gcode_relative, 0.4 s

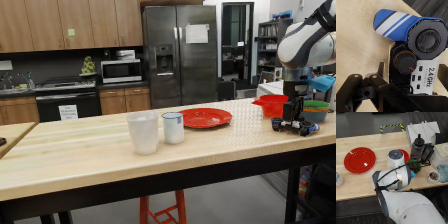R 395 -175 19, 0 -1 -100, -21 98 -1, 77. Camera 3 605 314, 80 -53 -27, -57 -82 -7

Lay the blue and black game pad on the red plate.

G91 G1 X0.3 Y0.1 Z-0.2 A0.0 B0.0 C-0.5 S33.4
